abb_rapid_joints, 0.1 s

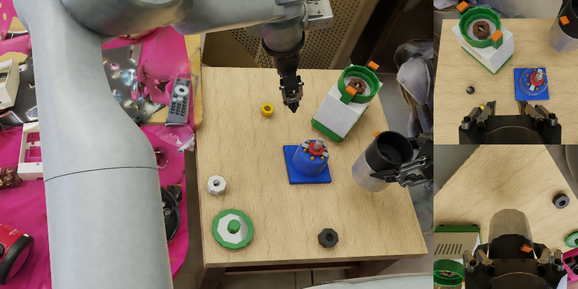R joints -79 -40 17 124 -88 3 13, 394 -241 144, 36 43 -83, -75 66 1, 75. L joints 130 83 -78 -71 -80 29 43, 535 -93 135, -1 -34 -94, -100 0 1, 36. Camera 3 205 869, 50 -16 -85, -9 -99 14
T_ROB_R: MoveAbsJ [-79.4,-39.5,16.8,124.1,-87.9,3.2,12.7], vmax, fine, tool0;
T_ROB_R: g_MoveTo 75.0;
T_ROB_L: MoveAbsJ [129.8,82.9,-77.9,-71.0,-80.1,29.0,42.6], vmax, fine, tool0;
T_ROB_L: g_MoveTo 36.2;

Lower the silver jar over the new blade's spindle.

T_ROB_R: MoveAbsJ [-80.0,-41.8,23.3,124.1,-83.0,6.5,12.5], vmax, fine, tool0;
T_ROB_R: g_MoveTo 34.4;
T_ROB_L: MoveAbsJ [132.9,87.5,-74.9,-61.7,-77.2,29.0,47.2], vmax, fine, tool0;
T_ROB_L: g_MoveTo 36.4;
